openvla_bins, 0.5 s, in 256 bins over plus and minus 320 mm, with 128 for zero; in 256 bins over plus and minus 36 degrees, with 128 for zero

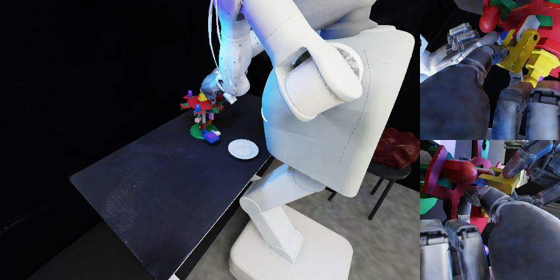R 25 -230 979, -2 95 -30, 56 -23 -79, 0, tips -39 -91 193, -39 -95 193, -26 -75 100, -5 -78 93, 13 -85 83. L 17 -227 926, 7 24 97, -99 -8 9, 11, tips -39 86 192, -40 105 193, -25 77 99, -4 79 94, 15 84 84. Camera 622, 0 -79 -62

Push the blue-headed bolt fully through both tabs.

129 127 130 127 129 130 0 128 128 128 128 128 128 128 128 128 128 128 128 128 128 128 128 128 128 128 128 128 0 128 128 128 128 128 128 128 128 128 128 128 128 128 128 128
